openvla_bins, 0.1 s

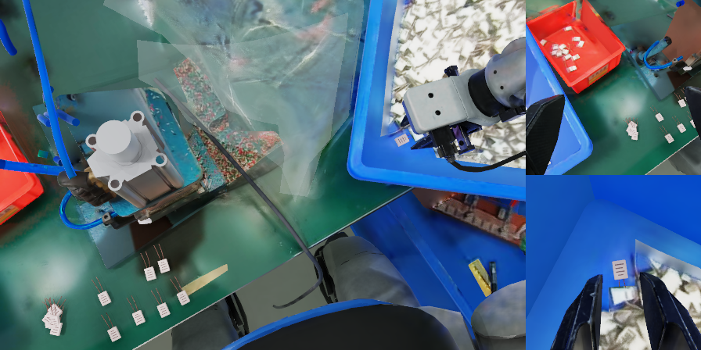R 180 -49 747, -52 34 79, -31 -93 19, 25. L -276 134 527, 3 -69 72, 100 0 -4, 82. Camera 747, 0 -18 -98

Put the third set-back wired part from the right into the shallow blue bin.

128 128 126 128 128 127 79 128 128 128 128 128 128 255
